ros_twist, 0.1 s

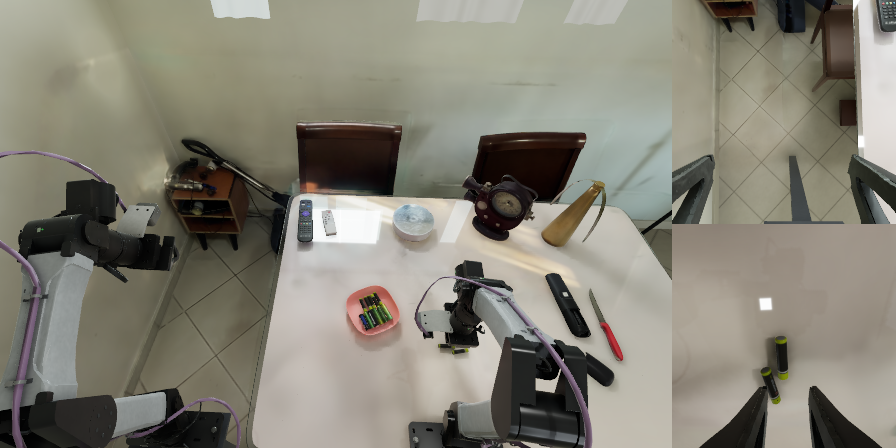R 223 -333 60, 2 -1 -100, 100 -3 2, 26. L 277 356 305, 48 1 -88, -1 -100 -2, 90. Camera -109 -49 885, 64 2 -76, 4 -100 0

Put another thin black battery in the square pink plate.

right_twist: {linear: {x: 0.001, y: 0.002, z: 0.003}, angular: {x: 0.00, y: 0.00, z: 0.00}}
right_gripper: {position: 0.026}
left_twist: {linear: {x: 0.000, y: 0.000, z: 0.000}, angular: {x: 0.00, y: 0.00, z: 0.00}}
left_gripper: {position: 0.090}
